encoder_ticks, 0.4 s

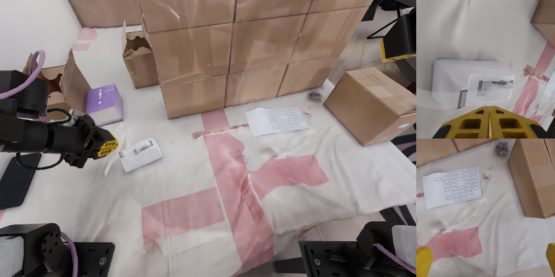R joints -12 78 99 -83 -6 -10, 280 -355 306, 48 0 -88, -1 -100 0, 94. L joints 3 59 34 -36 28 -50, 239 243 99, 45 -45 -77, 55 -54 63, 0. Camera -16 1 462, 60 0 -80, 0 -100 0
1908,2932,3169,1107,1980,1931,94,2079,2716,2433,1634,2367,1478,0

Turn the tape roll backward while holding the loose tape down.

1908,2932,3169,1107,1980,1931,94,2040,2727,2455,1639,2355,1445,0
